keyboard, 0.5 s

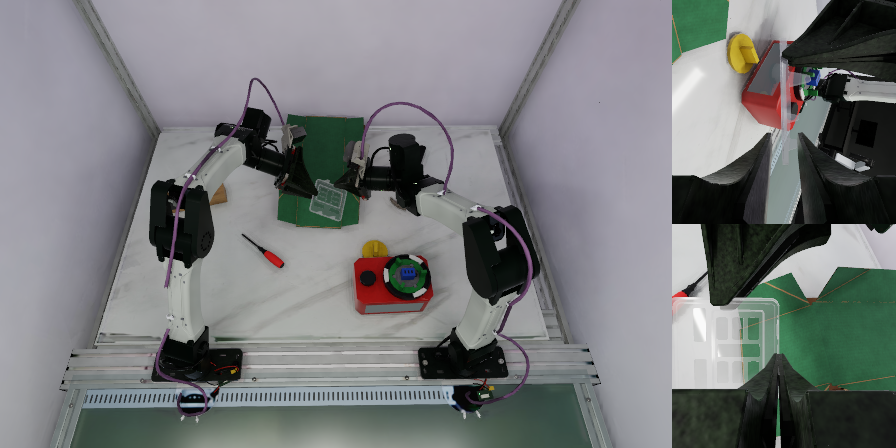R 8 775 581, -94 26 24, 20 -18 96, 1. L -56 772 557, 90 42 -9, 39 -89 -24, 22. Camera 960, 0 86 51, 100 0 0

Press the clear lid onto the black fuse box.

R> z19 L> x22
